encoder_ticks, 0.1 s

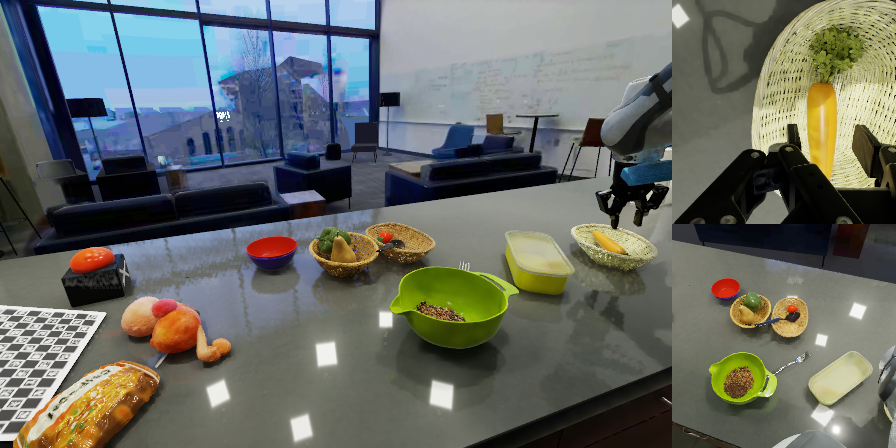R joints -34 11 1 -120 -13 137 7, 483 -354 108, 0 -20 -98, 54 83 -17, 44. Camera 3 588 416, 89 -31 -35, -34 -94 -4
1658,2178,2055,679,1902,3606,2126,44

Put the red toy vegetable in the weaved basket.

1663,2192,2068,696,1901,3606,2108,44
